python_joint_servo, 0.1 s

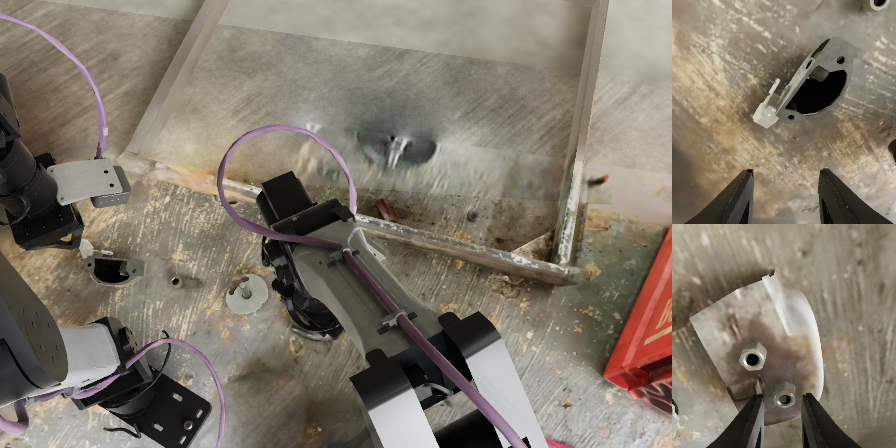R joints 56 116 78 -53 0 67, 202 74 48, 0 0 -100, -18 -98 0, 19. L joints 54 75 53 -68 0 87, 116 391 127, -2 -1 -100, -54 -84 2, 32. Camera 23 -50 796, 36 21 -91, 49 -87 0
right.servo_j([0.983, 2.021, 1.364, -0.919, -0.001, 1.163])
right.gripper.move(0.019)
left.servo_j([0.941, 1.314, 0.919, -1.190, -0.006, 1.513])
left.gripper.move(0.032)

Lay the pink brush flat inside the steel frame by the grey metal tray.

right.servo_j([0.928, 1.871, 1.263, -0.945, 0.003, 1.278])
